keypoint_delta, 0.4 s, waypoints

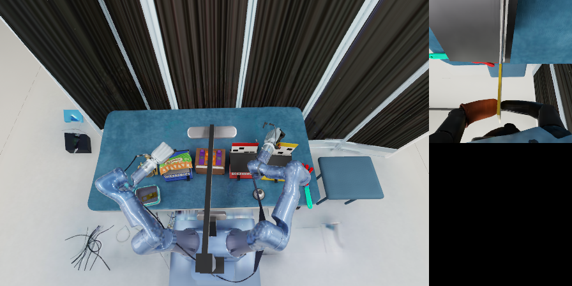R 342 1142 587, 63 77 -7, 8 3 100, 0, tips 5 105 98, -7 111 128, -13 79 74, -29 84 66, -47 88 59. L -268 1174 531, 18 97 18, 68 -25 69, 27, tips -2 101 113, 15 128 134, 23 76 91, 36 81 75, 55 88 71. Camera 1383, -2 89 46, 100 2 0

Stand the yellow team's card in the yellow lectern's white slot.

R507514500505496502505496493t500500500i500500500 L500500500502498503496501497
